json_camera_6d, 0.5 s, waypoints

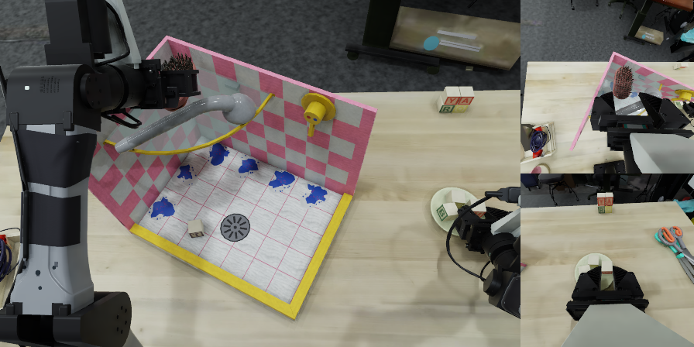R 455 72 854, 10 -50 86, 99 3 -10, 28. L -160 -147 664, 22 -25 94, 98 1 -22, 73. Camera 843, -7 -49 -87
{"right": {"position": [0.455, 0.072, 0.854], "rotation": [-0.021, -0.865, -0.501, 0.994, 0.033, -0.100], "gripper": 0.028}, "left": {"position": [-0.160, -0.147, 0.664], "rotation": [-0.041, -0.969, -0.245, 0.975, 0.014, -0.220], "gripper": 0.073}}

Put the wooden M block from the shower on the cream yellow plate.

{"right": {"position": [0.453, 0.070, 0.853], "rotation": [-0.020, -0.862, -0.507, 0.995, 0.030, -0.091], "gripper": 0.018}, "left": {"position": [-0.160, -0.147, 0.664], "rotation": [-0.040, -0.969, -0.246, 0.976, 0.015, -0.219], "gripper": 0.072}}
